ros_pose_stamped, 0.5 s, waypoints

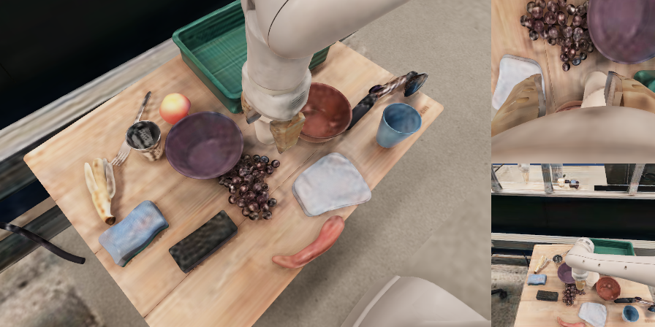R 500 -64 142, 5 1 -100, 99 -16 5, 69. Camera 336 192 616, 30 -35 -89, -76 -65 0
pose: {position: {x: 0.5001, y: -0.0641, z: 0.1423}, orientation: {x: 0.763, y: 0.646, z: 0.021, w: 0.013}}
gripper: {position: 0.0694}

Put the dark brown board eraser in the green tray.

pose: {position: {x: 0.5064, y: 0.1065, z: 0.0834}, orientation: {x: 0.765, y: 0.644, z: 0.005, w: 0.000}}
gripper: {position: 0.0681}
